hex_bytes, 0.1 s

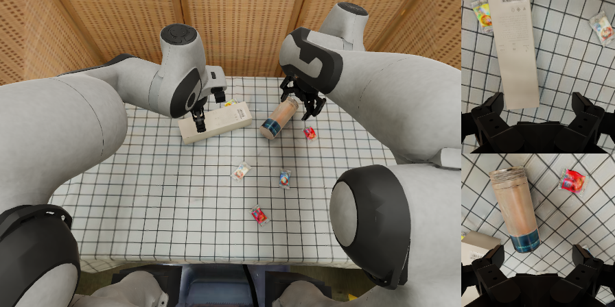R 211 705 427, -16 97 -17, 66 -2 -75, 85. L -94 692 387, 0 100 1, 24 0 -97, 85. Camera 863, 1 93 36, 100 -1 0

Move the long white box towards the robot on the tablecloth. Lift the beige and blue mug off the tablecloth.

8687AC86C7F07E97A60038727AD85D80B8017D2002
